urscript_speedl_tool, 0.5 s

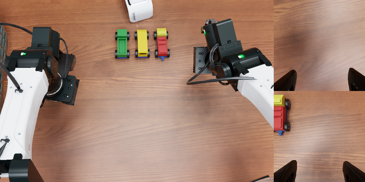R 210 762 368, 0 86 51, 100 -1 1, 54. L -187 773 259, 2 100 8, 99 0 -16, 55. Camera 916, 2 94 33, 100 -2 0

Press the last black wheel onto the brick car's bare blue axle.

speedl(in_tool([-0.007, 0.010, -0.008, 0.00, -0.01, 0.00]), a=5) # right
rq_move(110) # right
speedl(in_tool([0.000, 0.000, 0.000, 0.00, 0.00, 0.00]), a=5) # left
rq_move(108) # left
